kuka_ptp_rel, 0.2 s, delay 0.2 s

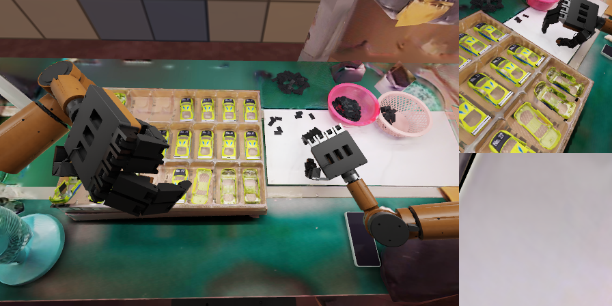R joints 126 -59 5 91 118 73 97, 518 -299 22, 25 -7 -97, -94 21 -26, 63, tips -97 -74 149, -114 -138 155, -89 -155 152, -37 -90 43, -19 -109 34. L joints -143 -57 -48 65 -159 -99 -58, 305 167 357, 1 -49 -87, -26 -84 47, 67, tips -95 70 152, -115 140 154, -91 159 152, -37 90 43, -19 109 34. Camera 180 44 776, 41 -4 -91, -3 -100 3

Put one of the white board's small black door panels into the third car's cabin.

R: PTP_REL {A1 -0.83, A2 -0.05, A3 -0.17, A4 1.23, A5 -0.53, A6 1.05, A7 -0.87}
R: GRIP(62.4)
L: GRIP(66.2)
